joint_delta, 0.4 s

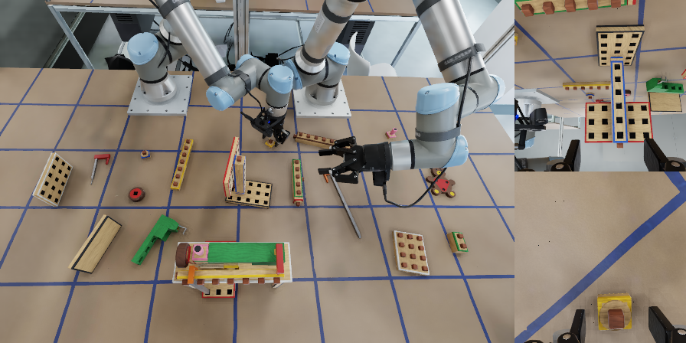R joints 138 -66 111 -135 -91 87, 273 122 27, 0 -1 -100, -63 -78 1, 59. L joints -65 -106 -100 -114 42 -32, 503 241 229, -16 -89 -43, 99 -17 -1, 59. Camera 869 24 809, -50 5 -87, 2 100 4

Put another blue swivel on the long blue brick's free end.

R472385494621499425507 L500500500500500500499
